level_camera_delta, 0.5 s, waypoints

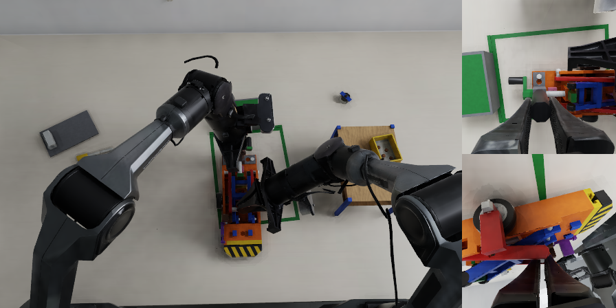R 29 786 228, -72 67 -19, 2 -26 -97, 5. L 20 750 352, 26 97 1, 4 0 -100, 22. Camera 850, 0 91 41, 100 0 0

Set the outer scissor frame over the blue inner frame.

R500497487499500500495 L498500501501499500478
